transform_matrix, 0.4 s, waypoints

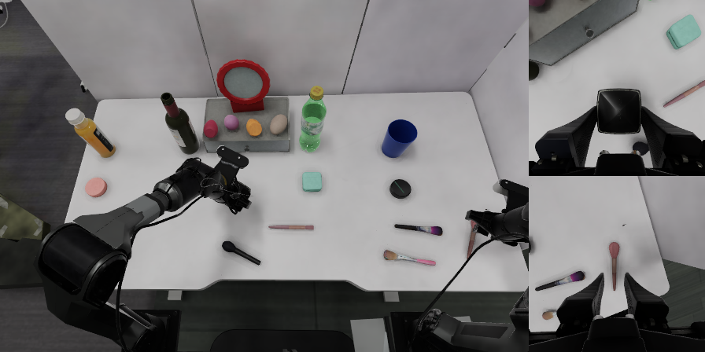R 231 -476 69, 16 -7 -98, -42 -91 0, 32. L 318 135 75, 22 -14 -97, -52 -86 1, 70. Camera 0 9 854, 43 5 -90, 2 -100 -5
right matrix: 0.893 -0.422 0.158 0.231 -0.416 -0.907 -0.071 -0.476 0.173 -0.002 -0.985 0.069; gripper: 0.032
left matrix: 0.826 -0.518 0.220 0.318 -0.499 -0.855 -0.141 0.135 0.262 0.007 -0.965 0.075; gripper: 0.070

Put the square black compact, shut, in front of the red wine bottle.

right matrix: 0.893 -0.421 0.158 0.231 -0.415 -0.907 -0.073 -0.476 0.174 -0.001 -0.985 0.069
left matrix: 0.951 -0.077 0.300 0.364 -0.071 -0.997 -0.030 0.261 0.301 0.007 -0.954 0.056; gripper: 0.065
